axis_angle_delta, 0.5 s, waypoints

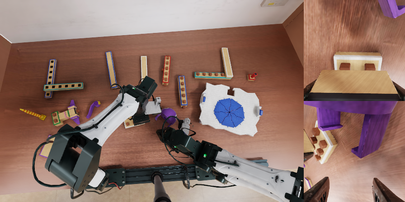R 162 -19 56, 43 56 -71, -44 -55 -70, 46. L 258 72 61, 2 0 -100, -98 -18 -2, 63. Camera 72 31 786, 32 -2 -95, -7 -100 0

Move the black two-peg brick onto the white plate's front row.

right gripper: 4.7
left position: -0.2 0.2 -0.9; rotation: 0.63 0.78 0.03 1.1; gripper: 2.2
